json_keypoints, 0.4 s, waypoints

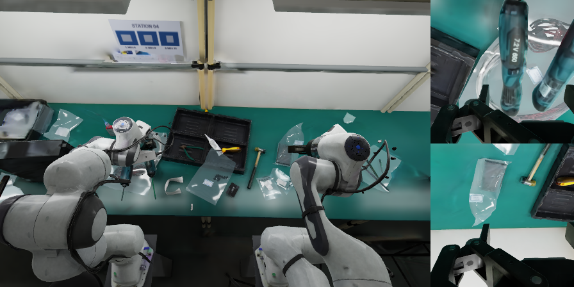R 344 -391 381, 46 1 -89, 0 100 1, 88. L 440 317 159, 19 6 -98, -29 96 0, 88. Camera -99 -24 1189, 50 -2 -87, 0 -100 2
{"right": {"points": [288.7, -391.7, 487.3, 343.6, -445.1, 380.2, 344.0, -336.7, 381.2]}, "left": {"points": [417.5, 310.1, 277.0, 424.5, 368.3, 159.3, 456.1, 265.3, 159.5]}}

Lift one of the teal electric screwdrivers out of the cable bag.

{"left": {"points": [443.3, 314.4, 149.1, 450.4, 369.0, 31.2, 479.9, 273.0, 31.3]}}
